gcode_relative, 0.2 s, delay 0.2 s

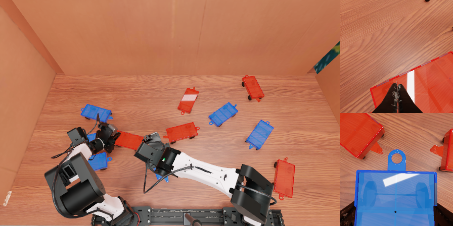R 243 130 105, 42 20 -88, 41 -91 -1, 71. L 343 322 80, 65 -53 -54, -65 -76 -3, 0. Camera 17 54 890, 48 2 -88, 1 -100 -2

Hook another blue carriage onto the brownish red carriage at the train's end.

T1 G91 G1 X2.2 Y2.4 Z-6.5 A0.0 B-0.3 C0.3 S58.7
T2 G91 G1 X-0.2 Y0.2 Z-0.6 A0.2 B-0.1 C0.0 S0.0
